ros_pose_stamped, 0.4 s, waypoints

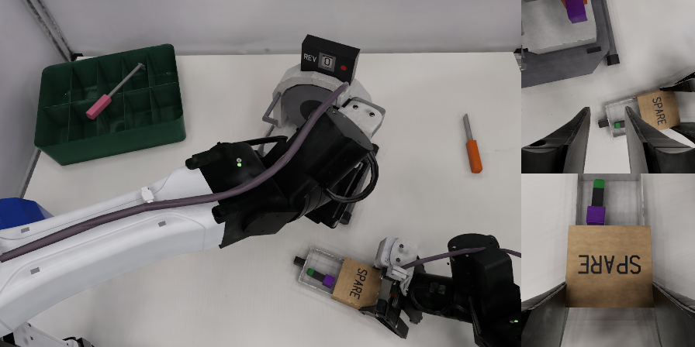R 162 -139 22, 31 79 -53, 93 -36 0, 72. L 259 -56 192, 56 -43 -71, -58 -82 4, 30. Camera -3 6 703, 50 7 -86, 4 -100 -5
right_pose: {position: {x: 0.1624, y: -0.1393, z: 0.0225}, orientation: {x: -0.723, y: -0.494, z: -0.397, w: 0.273}}
right_gripper: {position: 0.0716}
left_pose: {position: {x: 0.2587, y: -0.0565, z: 0.1919}, orientation: {x: 0.884, y: -0.271, z: 0.356, w: 0.135}}
left_gripper: {position: 0.0303}

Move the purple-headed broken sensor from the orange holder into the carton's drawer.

right_pose: {position: {x: 0.1623, y: -0.1392, z: 0.0225}, orientation: {x: -0.723, y: -0.494, z: -0.397, w: 0.274}}
right_gripper: {position: 0.0603}
left_pose: {position: {x: 0.3162, y: -0.0737, z: 0.2163}, orientation: {x: 0.893, y: -0.180, z: 0.399, w: 0.105}}
left_gripper: {position: 0.0304}
